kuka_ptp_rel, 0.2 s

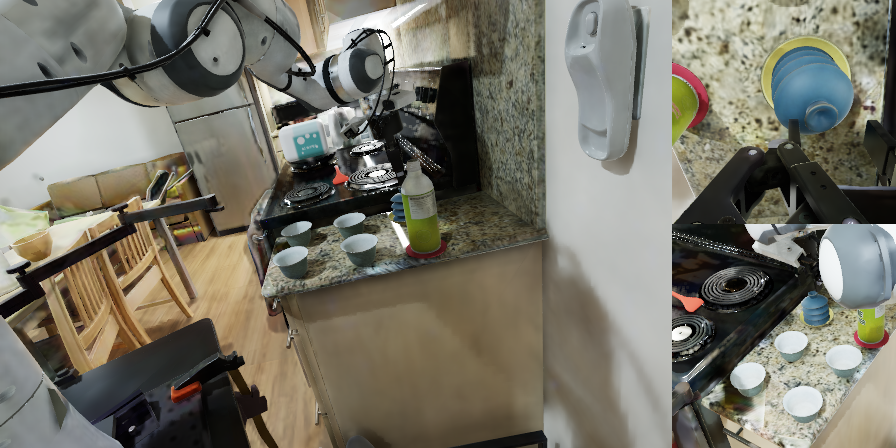R joints 24 63 2 -51 -10 116 63, 738 322 115, 9 -7 -99, 58 81 0, 51. Camera 229 -386 393, 36 85 -38, 85 -47 -23

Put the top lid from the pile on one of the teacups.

PTP_REL {A1 -0.06, A2 0.45, A3 -0.04, A4 -0.54, A5 -0.07, A6 0.99, A7 0.09}
GRIP(50.3)
